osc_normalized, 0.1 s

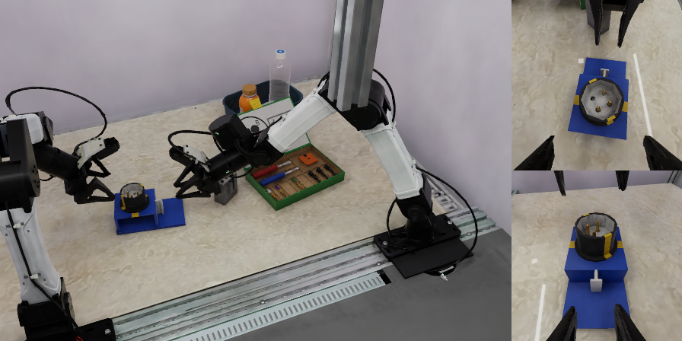R 287 84 76, 15 87 -47, 98 -17 0, 36. L 312 244 122, -2 -70 -72, -100 3 -1, 80. Camera -643 245 909, 72 -27 -64, -36 -93 -1

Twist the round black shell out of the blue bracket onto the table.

[0.000, 0.000, 0.000, 0.000, 0.000, 0.000, 0.23, -0.002, 0.000, -0.001, 0.000, 0.000, 0.000, -0.70]
